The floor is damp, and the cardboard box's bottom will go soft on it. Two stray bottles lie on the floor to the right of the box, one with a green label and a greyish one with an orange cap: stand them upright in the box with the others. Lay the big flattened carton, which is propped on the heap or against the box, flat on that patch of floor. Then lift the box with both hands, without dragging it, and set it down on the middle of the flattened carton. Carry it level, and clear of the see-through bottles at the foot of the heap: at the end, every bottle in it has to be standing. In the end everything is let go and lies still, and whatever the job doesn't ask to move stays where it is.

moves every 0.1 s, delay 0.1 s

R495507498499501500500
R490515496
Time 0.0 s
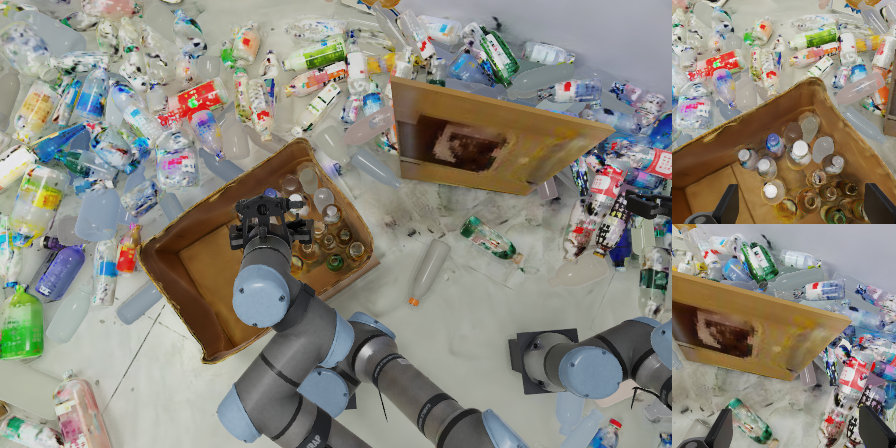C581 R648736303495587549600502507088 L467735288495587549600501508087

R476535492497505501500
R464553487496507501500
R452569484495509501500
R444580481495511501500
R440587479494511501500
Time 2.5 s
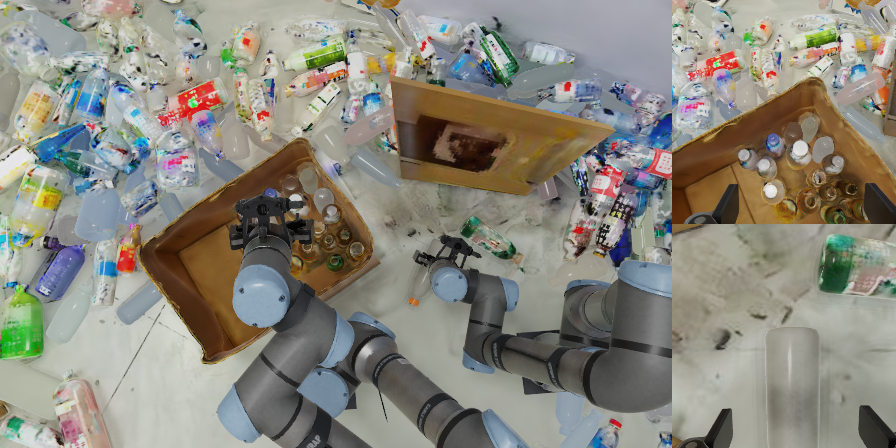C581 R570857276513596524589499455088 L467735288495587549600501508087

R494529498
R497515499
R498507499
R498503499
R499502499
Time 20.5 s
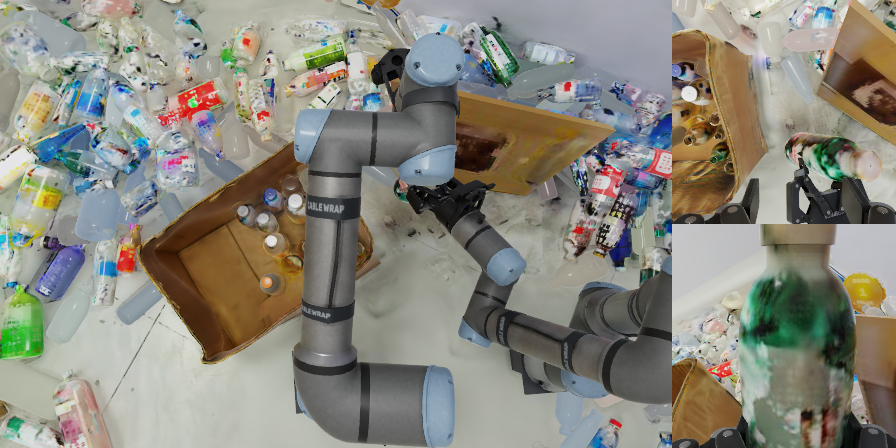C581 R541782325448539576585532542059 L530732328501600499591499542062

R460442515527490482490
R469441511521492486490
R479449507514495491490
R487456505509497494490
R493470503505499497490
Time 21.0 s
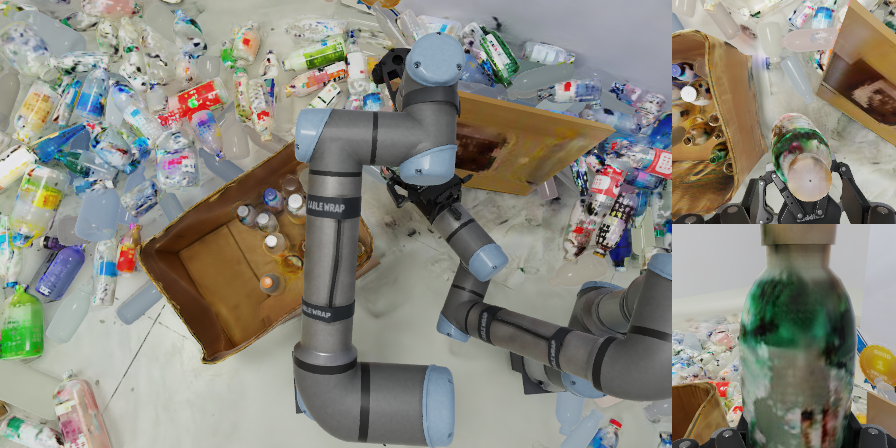C581 R529766329446527579583504556059 L530732328501600499591499542062

R497481501503499498490
R499489501
R500494500
R500496500
R500497500
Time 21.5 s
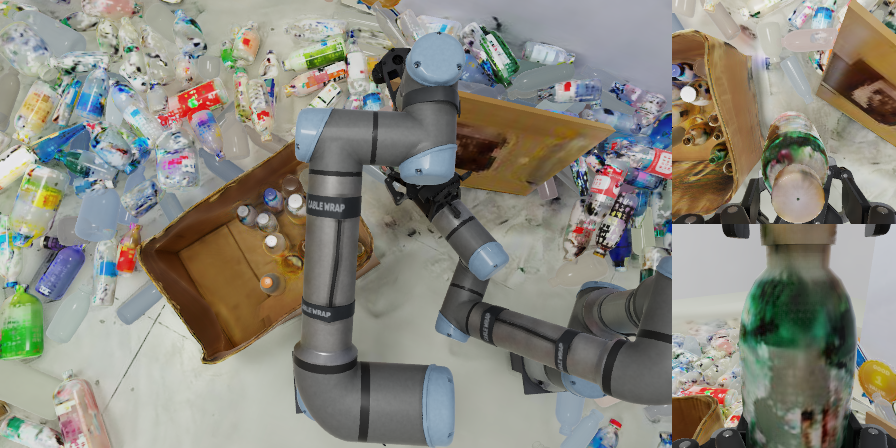C581 R528760330445526580582500557059 L530732328501600499591499542062

R500498500
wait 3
L500500500500500500460
L500500500500500500460
L500500500500500500460
hold
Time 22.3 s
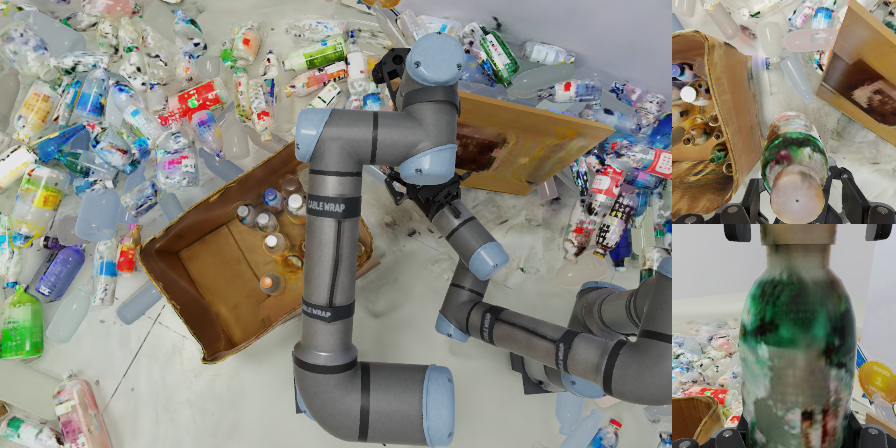C581 R528760330445526580582500557059 L530732328501600499591499542054

L500500500500500500460
L500500500500500500468
L500500500500500500468
L500500500500500500468
R500499499500500500528
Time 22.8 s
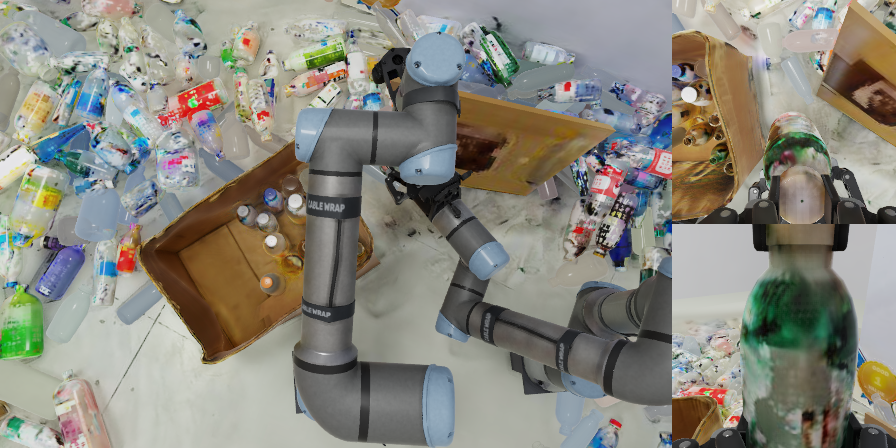C581 R528760330446526580583499556059 L530732328501600500591500542031

R500499499500500500528
R500499499500500500528 L501500500
R500499500500500500528 L501500500
R502499496500500500524 L494500502
R505499493500500500509 L488500504
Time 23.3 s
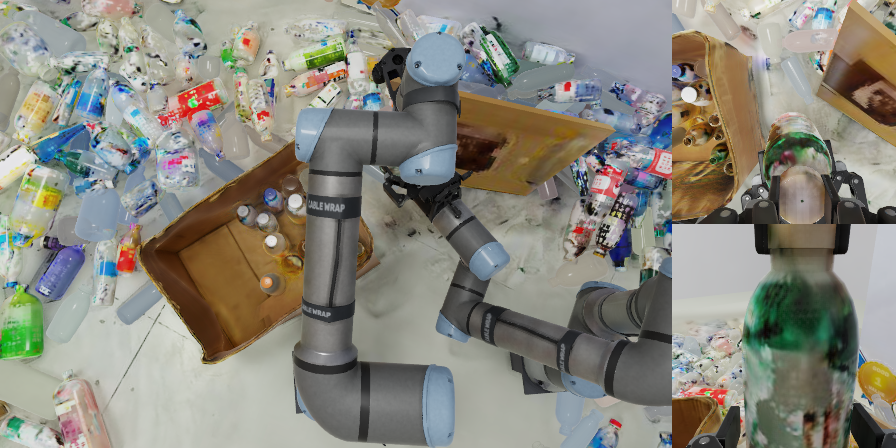C581 R528760330445526580582500557083 L530732328501600500591500542031

R514498487499499499500 L470500505
R522497481498499498500 L454500505
R534499483495497496500 L437500495
R543501486493495494500 L425500483
R554507497489492490500 L416500468
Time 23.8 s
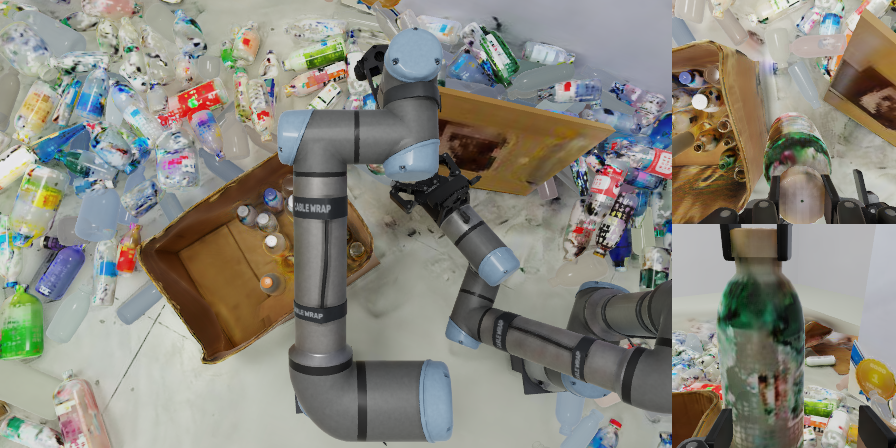C581 R533758326445527579582499558087 L521732329501600499591500542031

R563512507486490487500 L410500456
R570518518482487484500 L408502447
R576522526480485482500 L407503442
R580524532478483481500 L407508440
R582524535477482481500 L408512439
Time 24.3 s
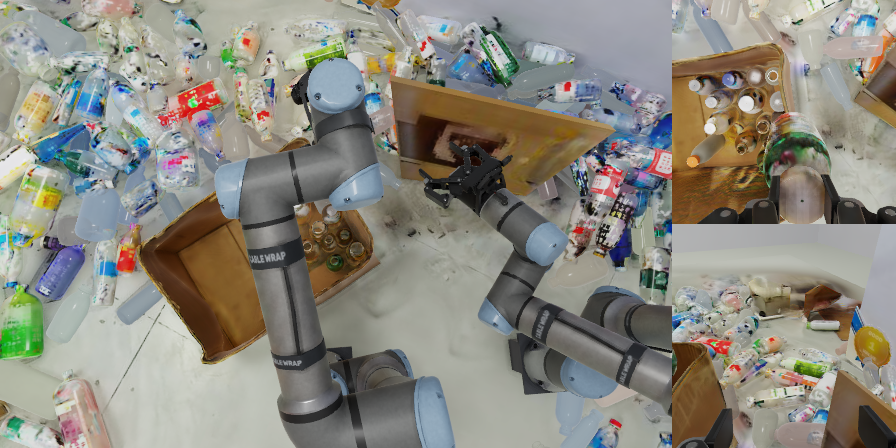C581 R551762329442547567574497567087 L494732317501600500591500542031

R583525537477481482500 L409520439
R584525538476481482500 L410527439
R582528539476480483500 L412534440
R581530541476480483500 L413539441
R577535542476479484500 L414544442
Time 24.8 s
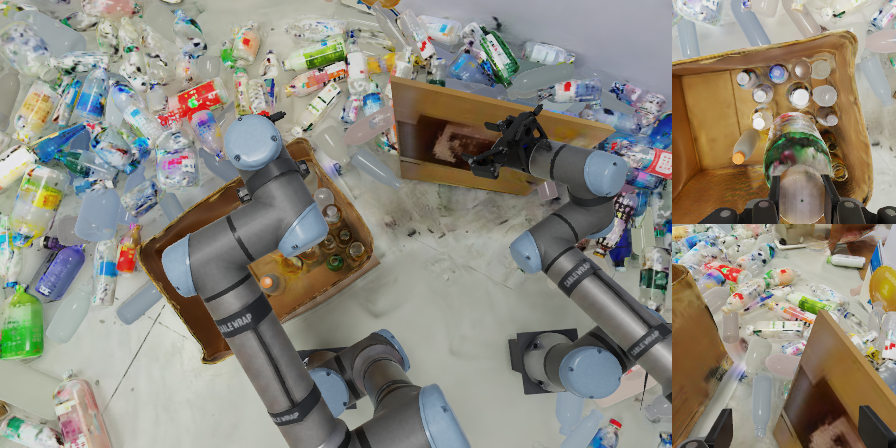C581 R575770340444572541559501580087 L466738299501600500591499542031

R575538544476479484500 L415546442
R571543545476479485500 L419551445
R569546546475479485500 L423554447
R567549547475479486500 L434563454
R566551548475478486500 L444571461
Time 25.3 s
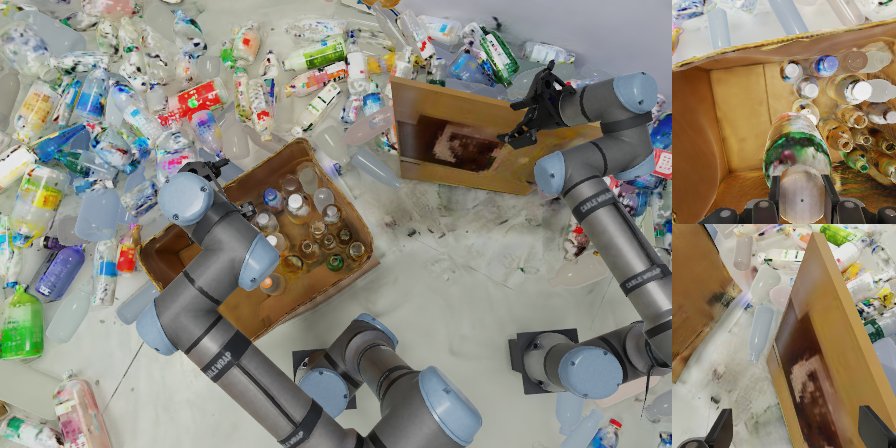C581 R597781354452587510542513590087 L441753283501600500591499542031

R565552548475478487500 L459582470
R565553548474478487500 L471591478
R562554545475478488500 L483600486
R560555542475479488500 L491606491
R553556534478481490500 L496611495
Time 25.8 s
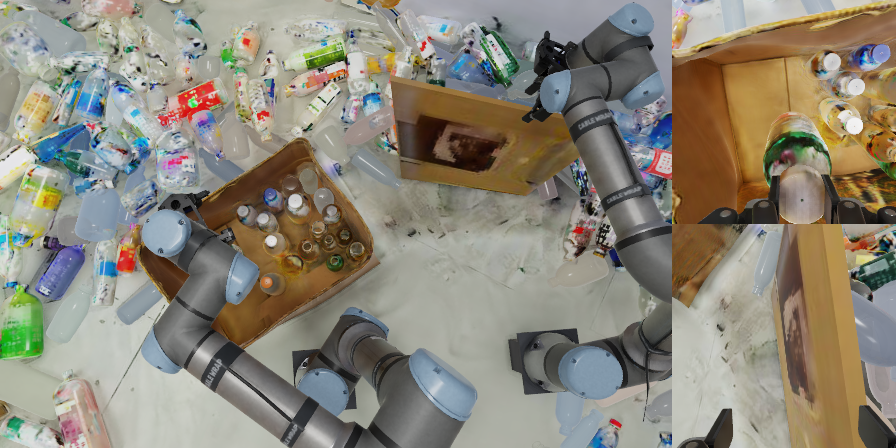C581 R616796368467591477524532592087 L429777275501600500591500542031

R546557526480483491500 L499613496
R536549518484487493500 L500611497
R526541511488491495500 L501609497
R517528506492494497500 L502600497
R511518503495497498500 L502591497
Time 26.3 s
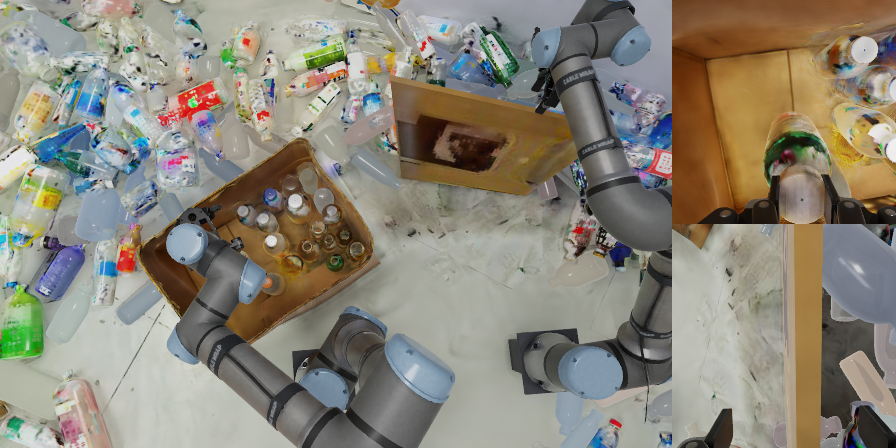C581 R628810376480587455513547587087 L427810275501600500591500542031

R506511502497498499500 L502576498
R504507501 L502564498
R502505501 L502547498
R502504500 L502533498
R502503500 L502521498
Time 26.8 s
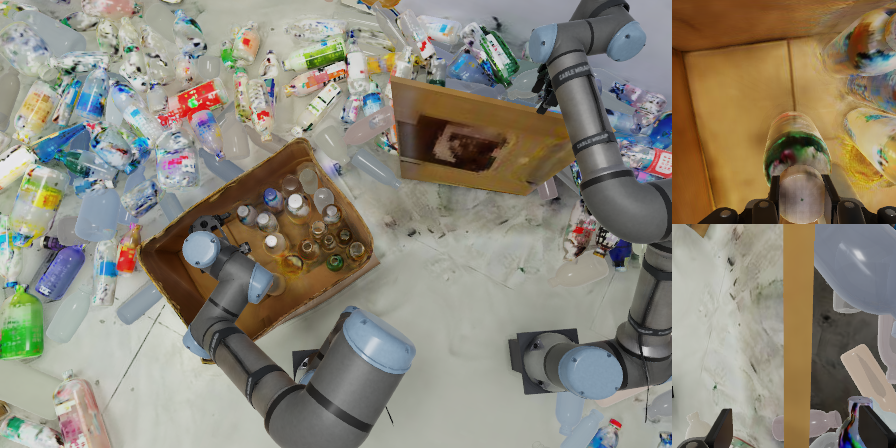C581 R630813377482586452511550586087 L428832275501600500591500542031

R502503500 L501512498
R501503500 L501507499
R501503500 L501504499
R501503500 L501502499
R501503500 L501501499
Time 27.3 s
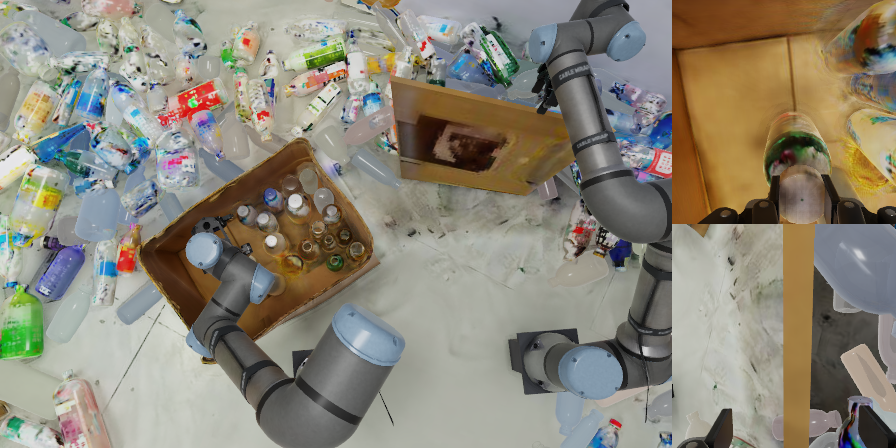C581 R630813377483586452511550586087 L428836275501600500591500542031

R501502500
hold
hold
hold
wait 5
R500502499500500500471 L499500500500500500530
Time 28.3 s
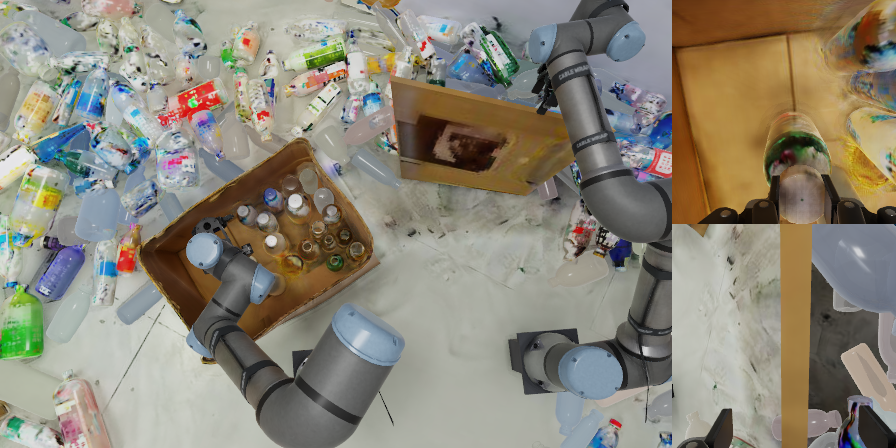C581 R631814377482586452511550586087 L428836274501600500591499542031

R499505498500500500471 L499500500500500500530
R498511494500500500471 L499501500500500500530
R497517491 L500501500500500500530
R495521488500500500484 L500501500500500500524
R494524486 L499501500500500500508
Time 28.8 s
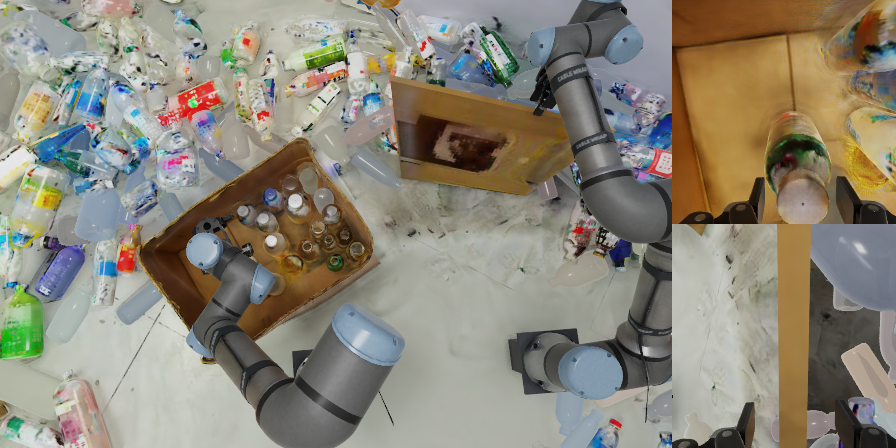C581 R630817376483586452512550586059 L428836274501600500591499542058

R494521487
R495517489
R496511492
R497506495
R498503497
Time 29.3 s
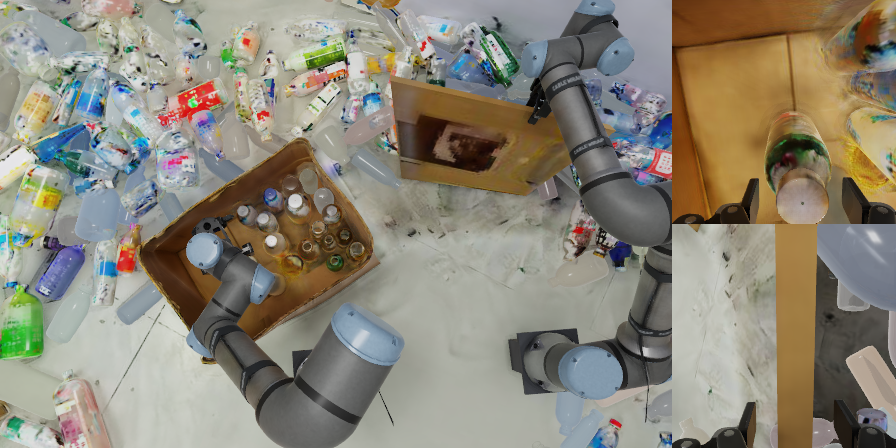C581 R629823372483586452512550586058 L428836274501600499591499542062

R498501499
hold
hold
hold
hold
R499499500500500500460 L500491500
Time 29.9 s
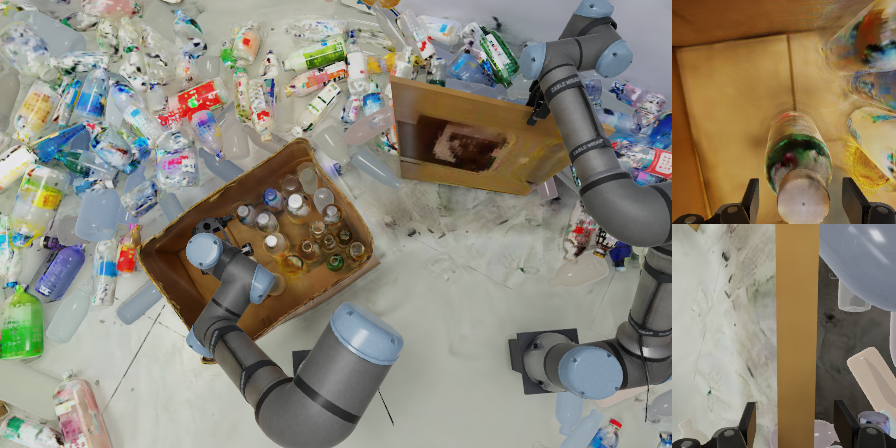C581 R629824372483586452511550586058 L428837274501600499591499542062

R500499500500500500460 L500483500
R500498500500500500460 L500461500
L499442500
R500499500500500500460 L494425498
R500499500501500500469 L489413497500498500500
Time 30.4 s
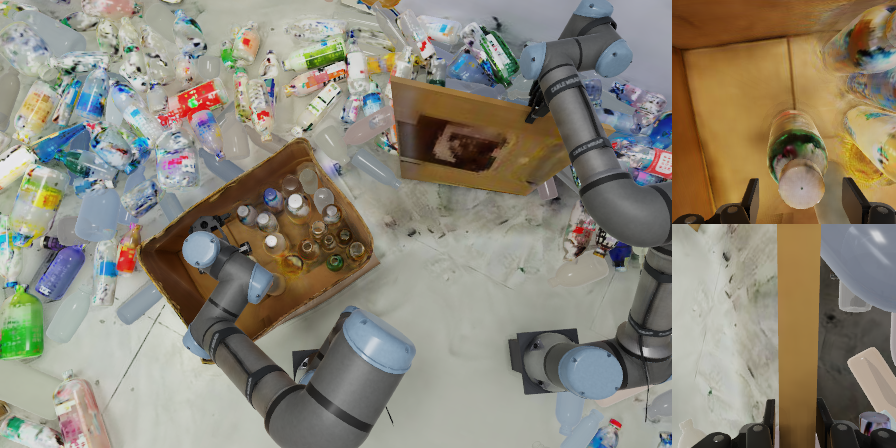C581 R629823372483586452511551586027 L428829274501600499591499542062

R500493500501500500477 L478411493500496500500
R500488500501500500477 L469411490500494500500
R501474496500501500477 L455419486500492500500
R502461492499502500490 L444427482500491500500
R504449483497504501490 L433444479500489500500
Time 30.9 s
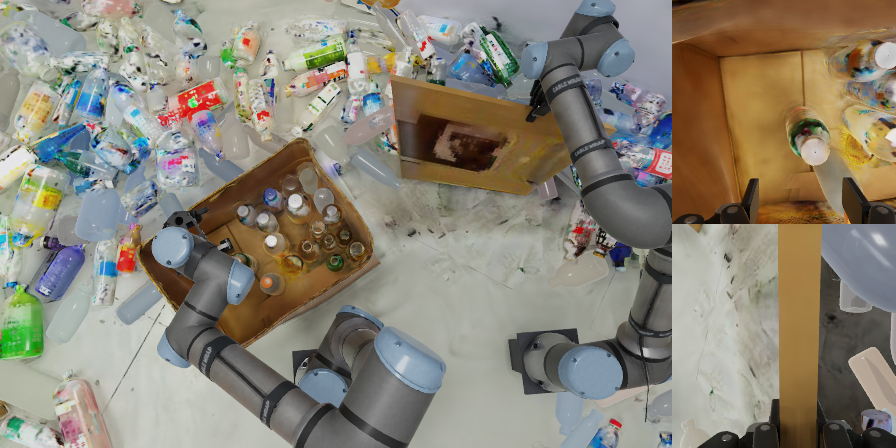C581 R629821371482586452512550586023 L420804272501600499589499546062

R506441474495507501490 L426458477500489500500
R509449459491510502490 L424478477500489500500
R511459446488514502490 L425493477500489500500
R513479433486517503490 L437502481500491500500
R513495424484519504490 L450507485500493500500
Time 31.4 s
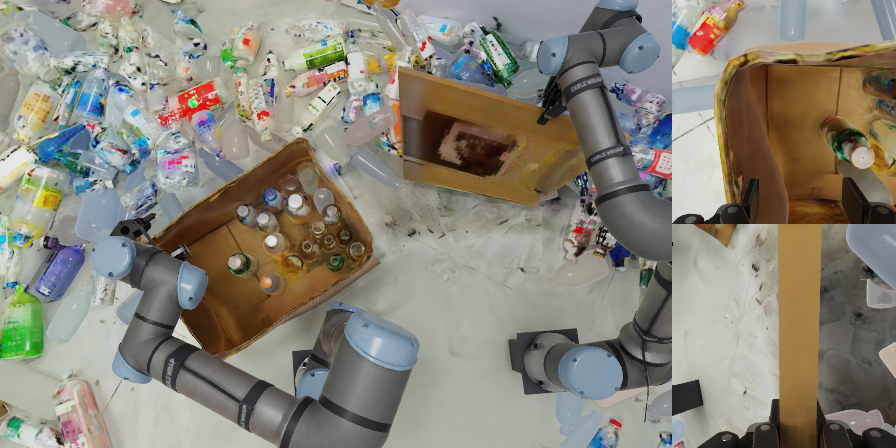C581 R630806362477583448518556581023 L399792266501600500583499556062

R512509418483520505490 L467507490500495500500
R511519415483521506490 L480505494
R508526414483521507490 L489503497
R505531413484521508490 L495502498
R501536414484521508490 L498501499
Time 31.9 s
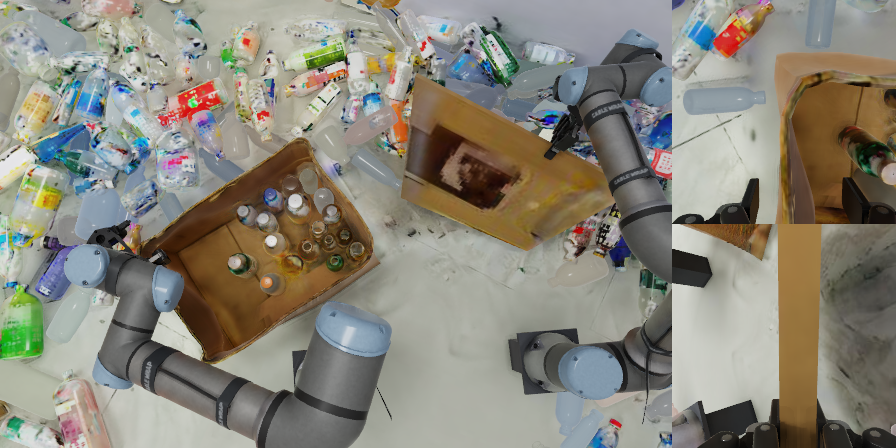C581 R633808338462571441529570565023 L389794263501600500580499560062

R498540416485521509490
R495545419486520509490
R493549422487519509490
R491554425488518509490
R490557428489518509490
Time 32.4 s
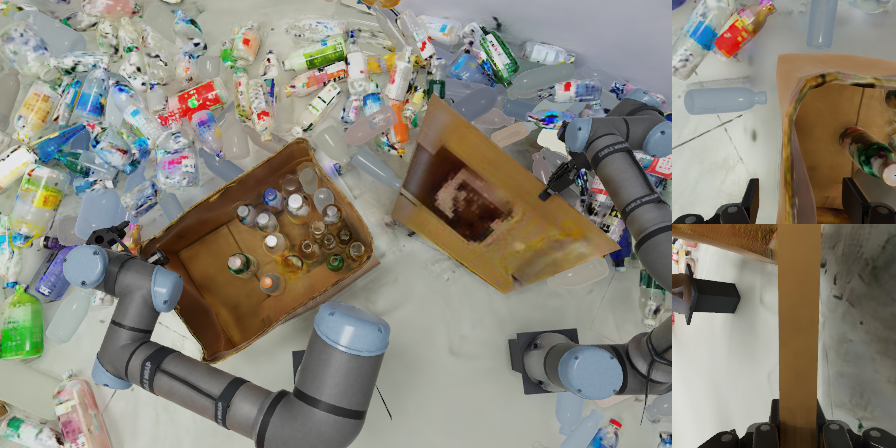C581 R633820314444558441534581547023 L388794263501600500580499560062

R488561431489517509490
R487563433490517509490
R486567435490516510490
R486568437491515510490
R486565442492514509490
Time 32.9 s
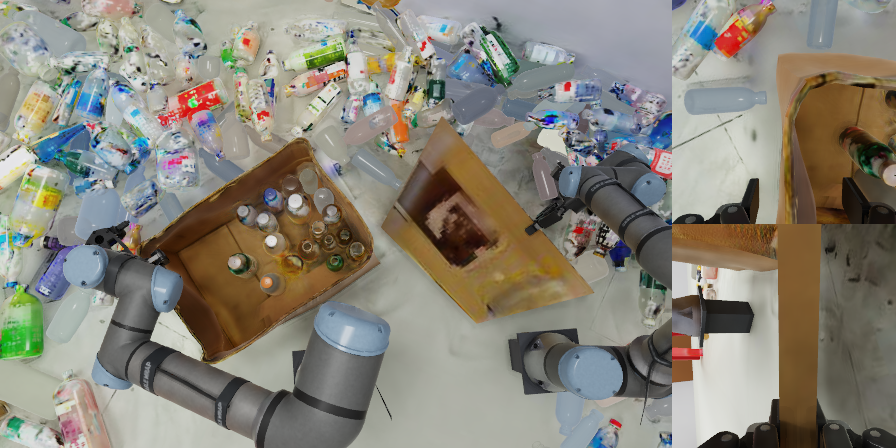C581 R629839294429546447533589532023 L388794263501600500580499560062

R487561447493513508490
R490549458494510506490
R492538467496508505490
R495525478497505503490
R497515487498503502490
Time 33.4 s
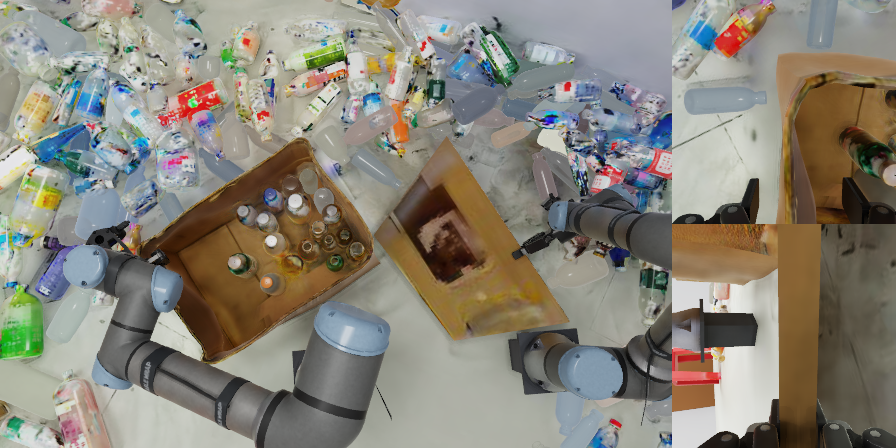C581 R625855279420536453529593522023 L388794263501600500580499560062

R499508492
R500505496
R500503497
R500502498
hold
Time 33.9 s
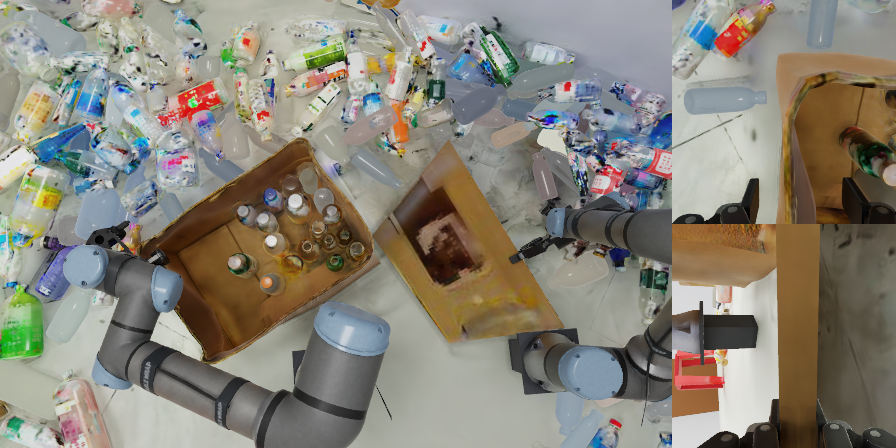C581 R625858277418535454529594520023 L388794263501600500580499560062

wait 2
R499502498501500499540
R498503496502500498540
R498508497504500495540
R497512497506500492540
R497519498509500488535
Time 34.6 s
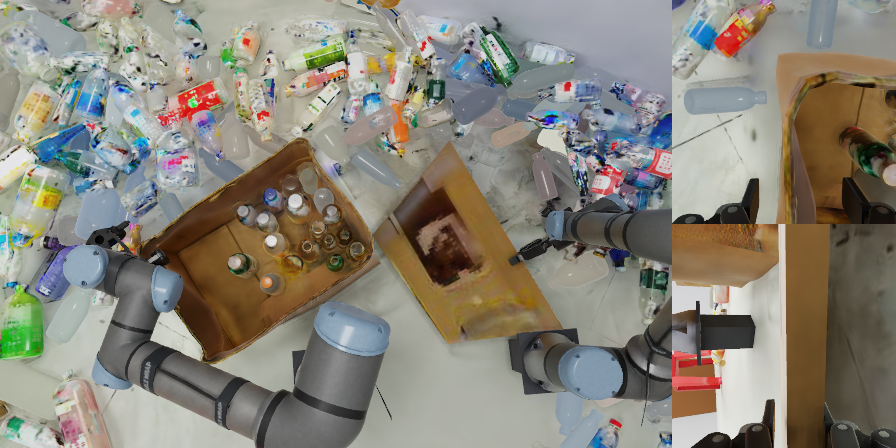C581 R624859276419537455530593521039 L388794263501600500580499560062

R497525499511500485520
R499532501512500483505
R501538502513500482500
R502539503513500483500
R503539503512500484500
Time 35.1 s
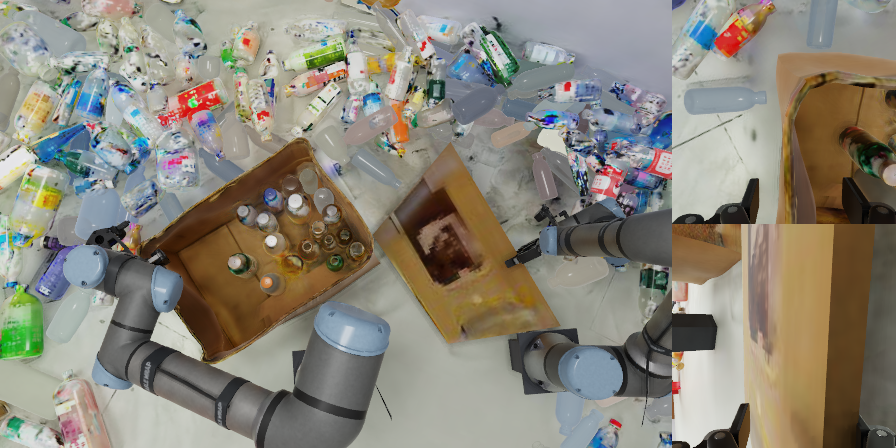C581 R624867276426553460544585531066 L388794263501600500580499560062

R503532503509500487500
R502525502507500490500
R501516502505500493500
R501510501503500496500
R500505501
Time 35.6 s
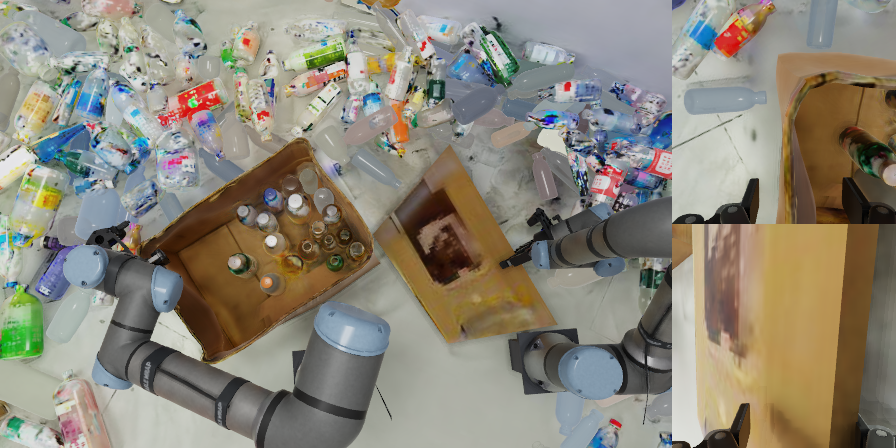C581 R624876276433566465554575538066 L388794263501600500580499560062

R500503500
hold
hold
hold
R505500503
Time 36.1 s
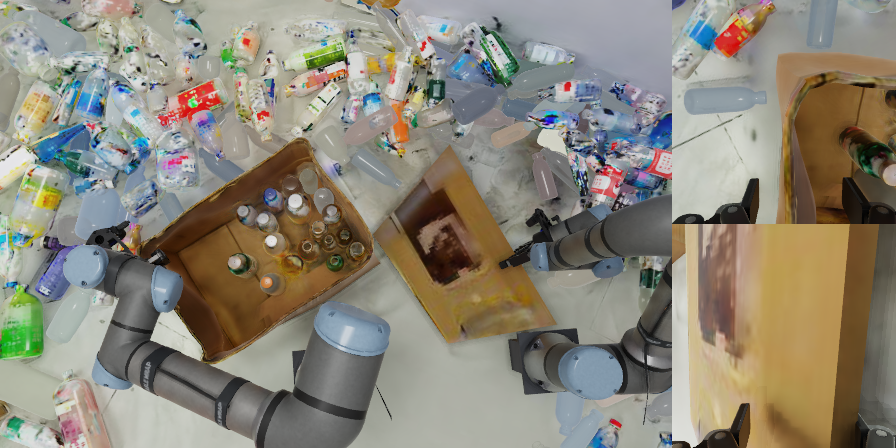C581 R624877276434567466555574539066 L388794263501600500580499560062

R509500505
R516500509
R521499514
R527497517
R531494520
R524482517
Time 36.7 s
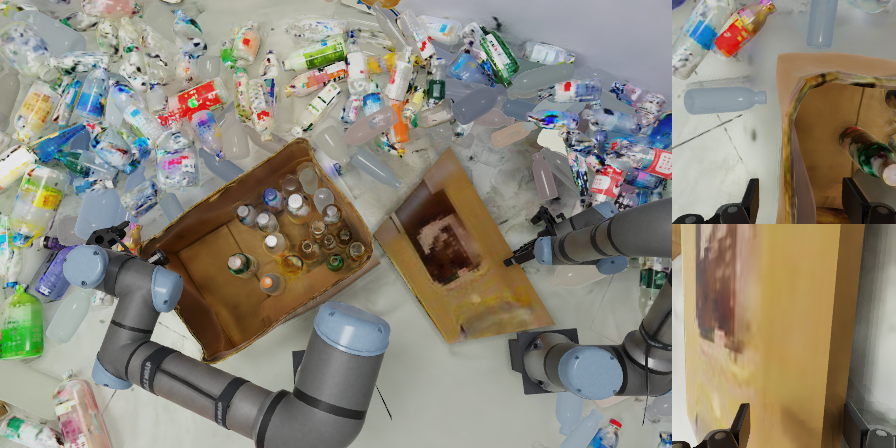C581 R629878279434567465555574539066 L388794263501600500580499560062

R516471515501500499500
R502452513502500497500
R490435513503500496500
R471426512505500493500
R456421511506499491500
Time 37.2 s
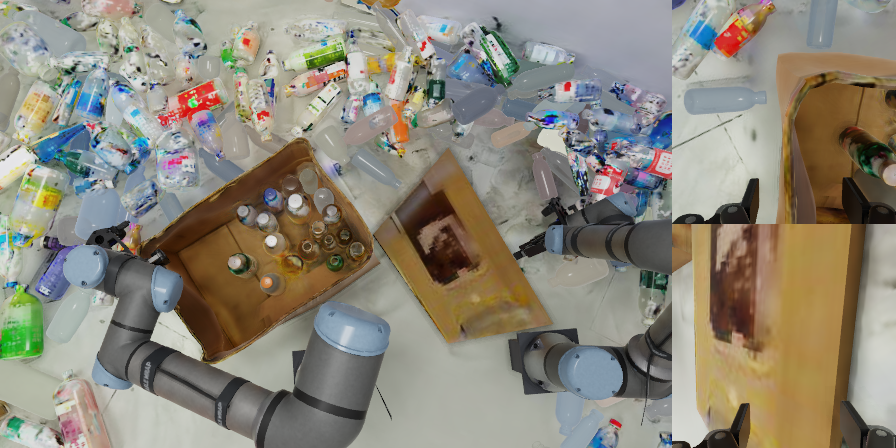C581 R632867283435569466556573540066 L388794263501600500580499560062

R441422510507499489500
R430423510508499487500
R423425510508499487500
R418426510509499486500
R416426510509499486500
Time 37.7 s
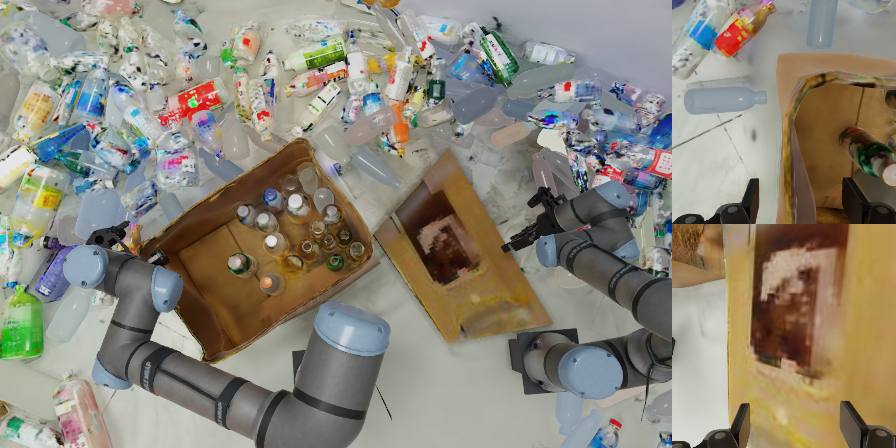C581 R615844287445578471564562545066 L388794263501600500580499560062

R415426510509499486500
R414426510509499486500
R414425510509499486500
R414425510509499486500
R414424510509499486500
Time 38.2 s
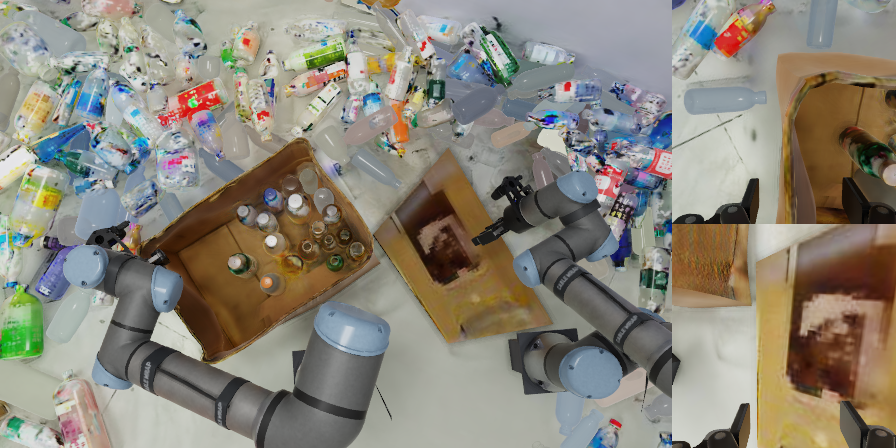C581 R590823290458588477572548551066 L388794263501600500580499560062

R414424510509499486500
R414424510509499485500
R414426510509499485500
R413428511510499485500
R411437511509499485500
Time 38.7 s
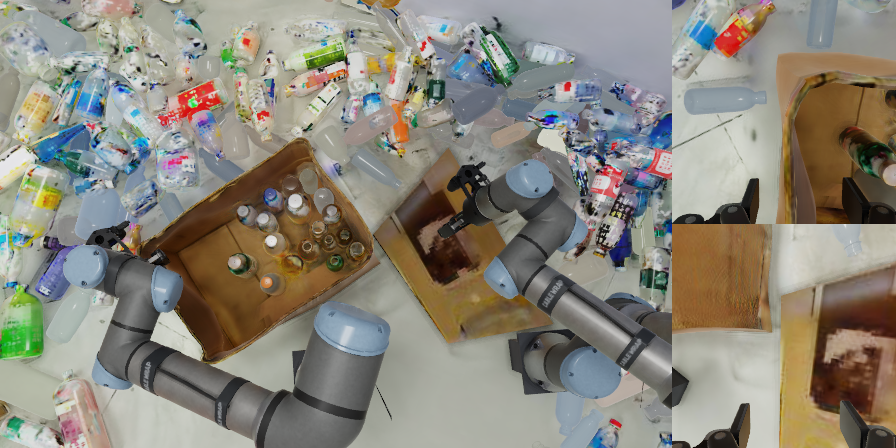C581 R564802294472595485577531555066 L388794263501600500580499560062

R408445512509499485500
R404459512509499485500
R401471513509499485500
R402488513508499486500
R404502513508498487500
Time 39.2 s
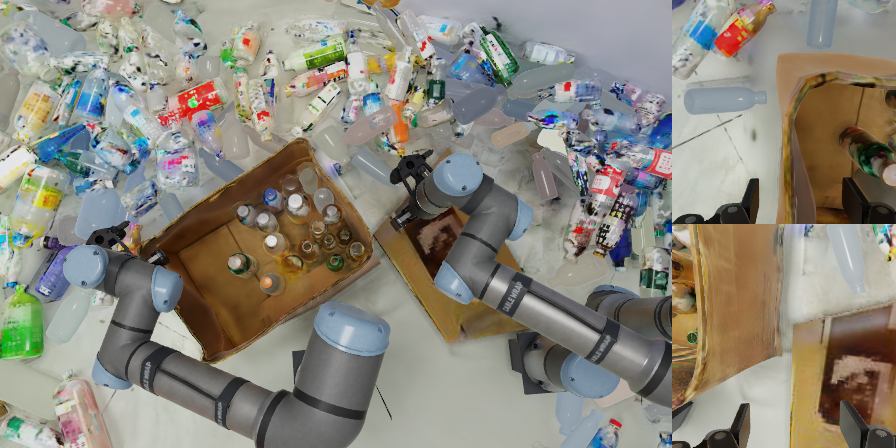C581 R537787298488599493580513558066 L388794263501600500580499560062

R418510511506499489500
R432515509505499491500
R453512506504499494500
R471508504502499496500
R484504502
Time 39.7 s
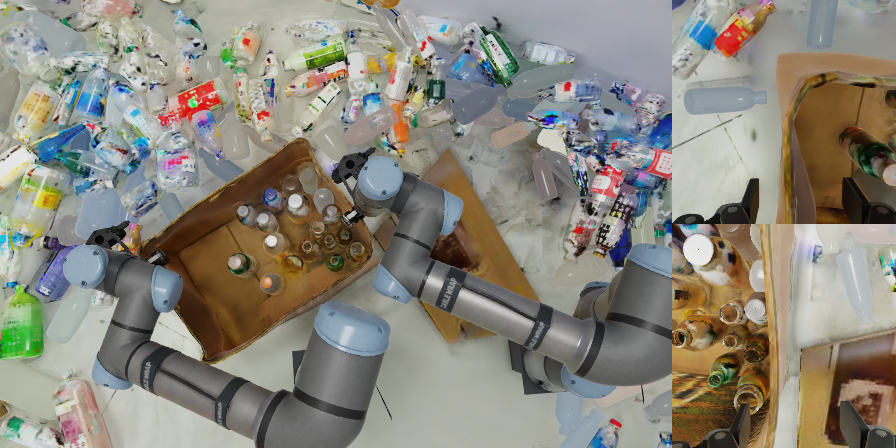C581 R514789301499600500580501559066 L388794263501600500580499560062

R492501501
R496500501
R498499500
hold
hold
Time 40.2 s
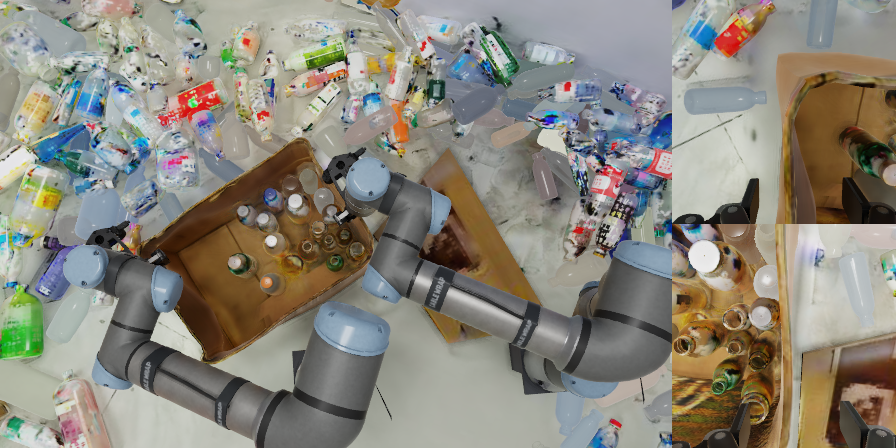C581 R511790301501600500580499560066 L388794263501600500580499560062

hold
hold
R500502500501500500478 L499503500500500500482
R499506500501500500478 L498506499500500500482
R498514499501500500478 L497515498500500500482
R497523499 L496524497
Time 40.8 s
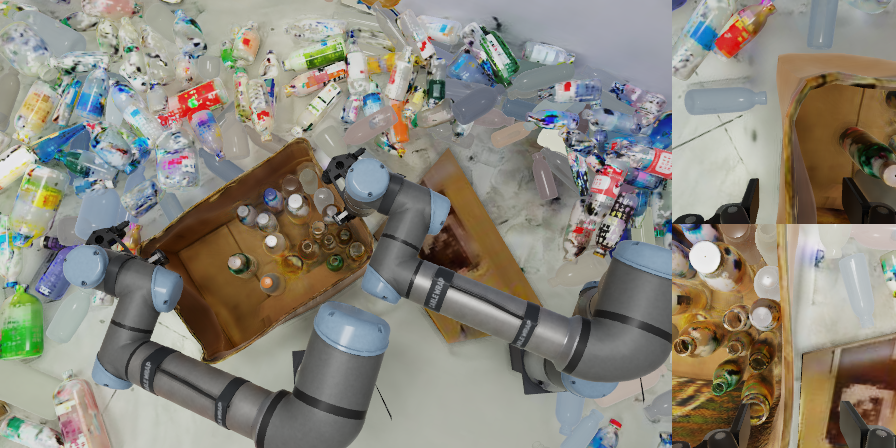C581 R510790301501600501580499560060 L388794263501600500580500560055

R497530499500500500491 L497532497
R498534499 L498536497
R499531499 L499533498
R500526499 L500528499
R500518499 L500519499
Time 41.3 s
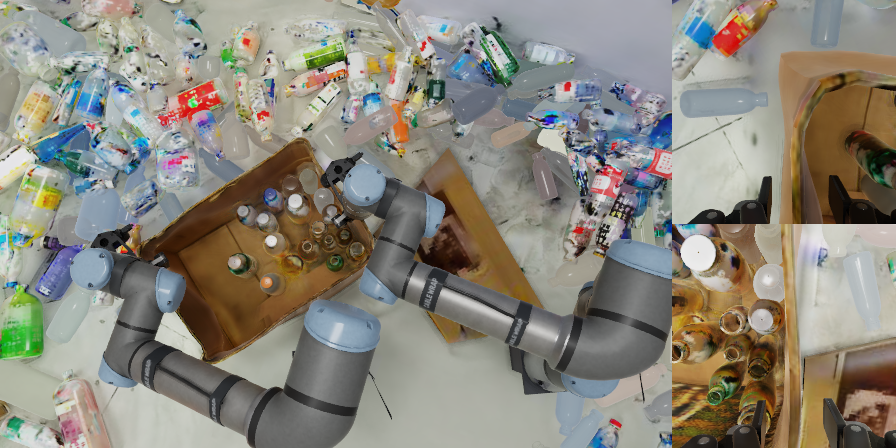C581 R509798301501600501580499560044 L387803262501600500580500560044

R500512499 L500513499
R500507499 L500508499
R500504499 L500505499
R501503499 L500503499
R501502500 L501502499
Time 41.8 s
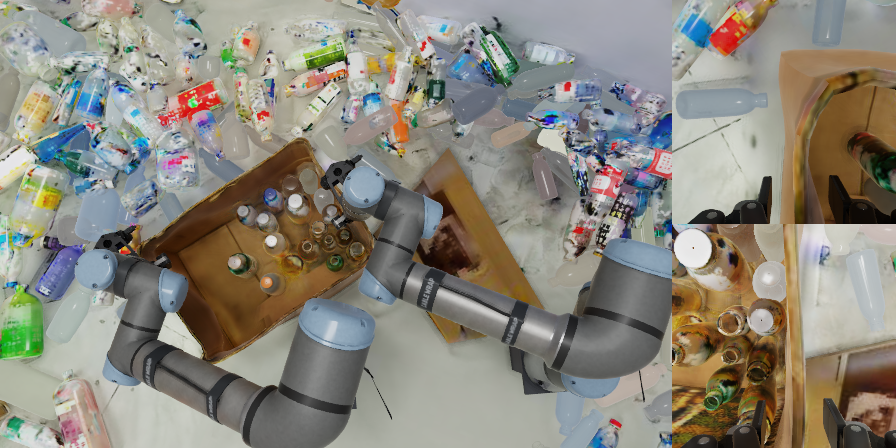C581 R509802301501600501580499560044 L387806262501600500580500560044

hold
hold
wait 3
R500501500500500500460 L500500500500500500460
R500500500500501500460 L500500500500500500460
R500500500500501500460 L500499500500500500460
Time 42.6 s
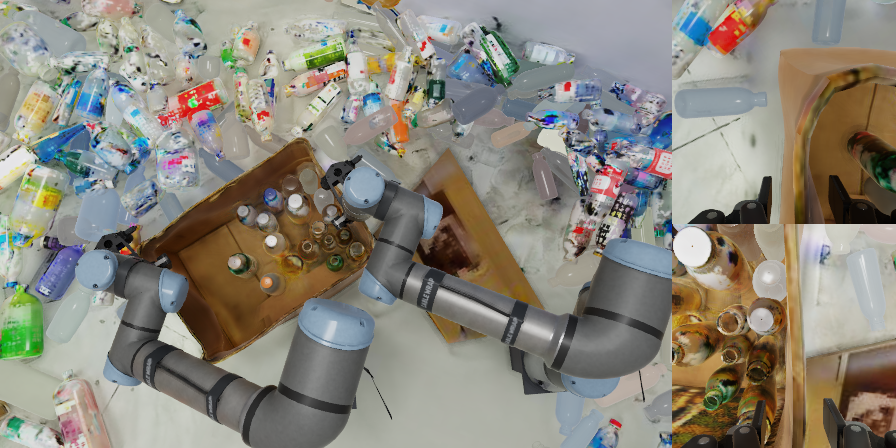C581 R509802301501600501580499560044 L387807262501600500580499560044

hold
R500499500500500500469 L500499500500500500471
R500499500500500500483 L500499501500501500486
R500496500500500500490 L500496501500501500489
R500492500500500500490 L500492501500501500489
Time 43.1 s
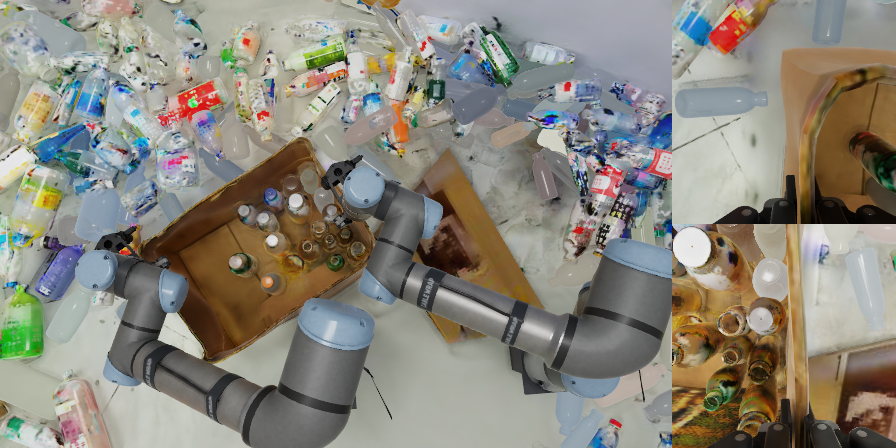C581 R510802301501600501580499560010 L387807262501600500580499560011

R500483500500500500490 L500482501500500500489
R500473500 L500473501
R501458502 L501459503
R503447503 L503449504
R507434506 L508436506
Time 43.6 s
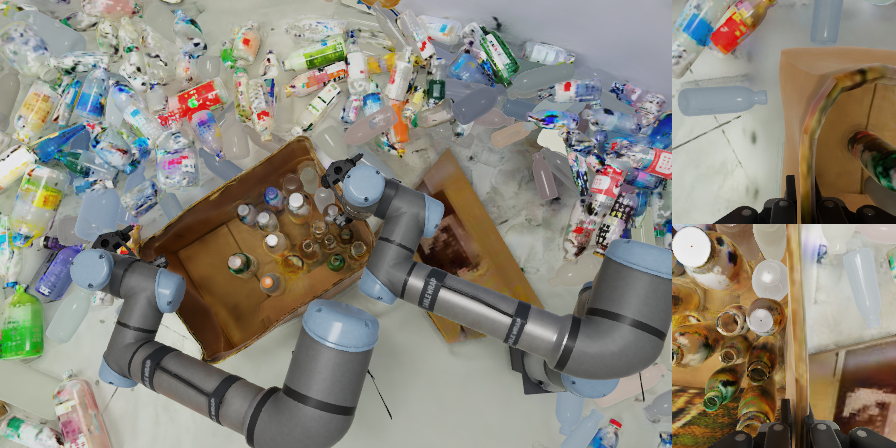C581 R510797301501600500580499560010 L387801262502600499580499560011

R511425508 L512427508
R518419512 L518421512
R523415516 L524418515
R531416521 L531418520
R537418526 L538420523
